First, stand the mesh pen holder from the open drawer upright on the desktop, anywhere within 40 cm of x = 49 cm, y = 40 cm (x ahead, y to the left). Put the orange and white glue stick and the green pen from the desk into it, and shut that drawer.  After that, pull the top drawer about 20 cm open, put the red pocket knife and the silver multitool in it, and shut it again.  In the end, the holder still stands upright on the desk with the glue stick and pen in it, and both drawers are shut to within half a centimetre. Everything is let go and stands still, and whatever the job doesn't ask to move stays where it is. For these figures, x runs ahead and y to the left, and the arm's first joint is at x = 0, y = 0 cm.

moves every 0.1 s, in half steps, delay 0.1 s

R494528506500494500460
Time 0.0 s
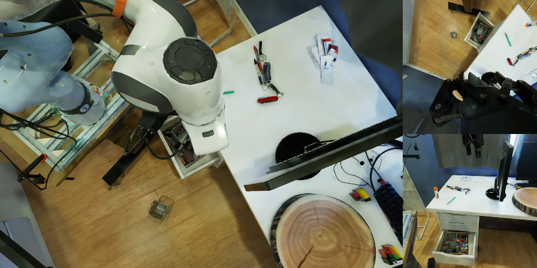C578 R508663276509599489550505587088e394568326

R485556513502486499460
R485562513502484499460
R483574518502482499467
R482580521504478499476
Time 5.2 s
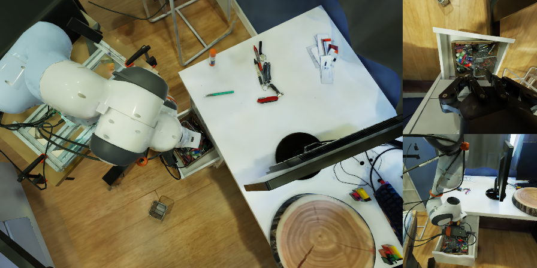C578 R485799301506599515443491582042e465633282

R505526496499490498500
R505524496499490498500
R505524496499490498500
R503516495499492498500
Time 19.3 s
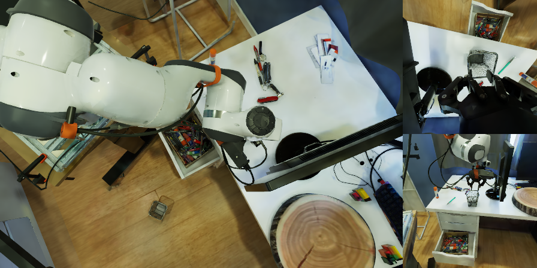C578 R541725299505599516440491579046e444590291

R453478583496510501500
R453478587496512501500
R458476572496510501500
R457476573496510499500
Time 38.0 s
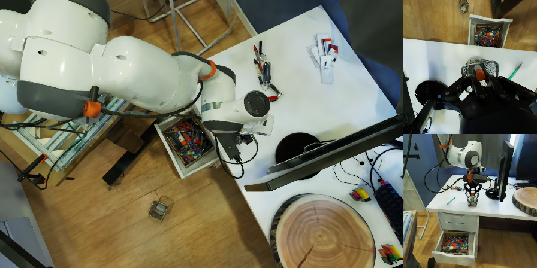C578 R537736296499600501447499585027e450593298

R513512500
R506508500
hold
hold
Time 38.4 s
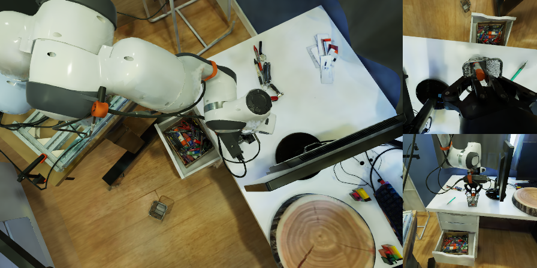C578 R540738296500600500447500585027e452595298

R496502499
R496502499
R496502499
R496502499
R496502499
R496502499
R496502499
R496502499
R496502499
R498502501503500501514
R500500500503500501514
R500470500503500501514
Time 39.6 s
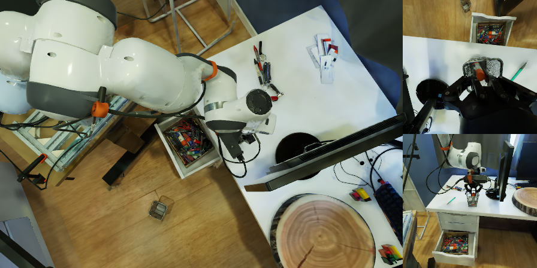C578 R539738296500600500447500585034e451595298

R502436499502500499507
R504404518499502504500
R500378538499506509500
R495398569497512516500
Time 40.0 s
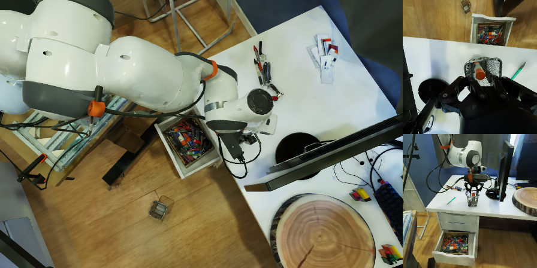C578 R540732296499600498448501585041e450593299

R494428592494518521500
R491460608494520525500
R494486611494522527500
R497502608494522527500
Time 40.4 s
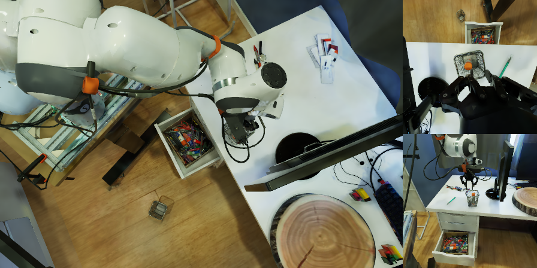C578 R538725309488599494455500589041e450591305

R503512598494522527500
R506524590494524527500
R508532588494524527500
R510534587494524527500
